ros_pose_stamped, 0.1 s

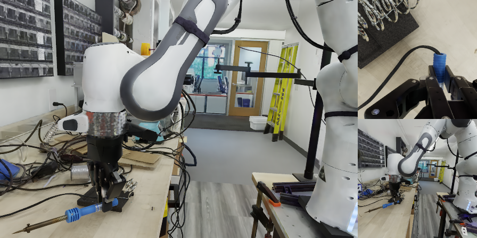R 561 87 63, 1 -1 -100, -72 69 -2, 17. Camera 381 574 371, 5 -98 -21, -100 -6 5
pose: {position: {x: 0.5609, y: 0.0873, z: 0.0628}, orientation: {x: -0.393, y: 0.919, z: -0.007, w: 0.005}}
gripper: {position: 0.0170}

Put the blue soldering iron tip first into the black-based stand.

pose: {position: {x: 0.5859, y: 0.0667, z: 0.1164}, orientation: {x: -0.568, y: 0.823, z: -0.006, w: -0.022}}
gripper: {position: 0.0000}
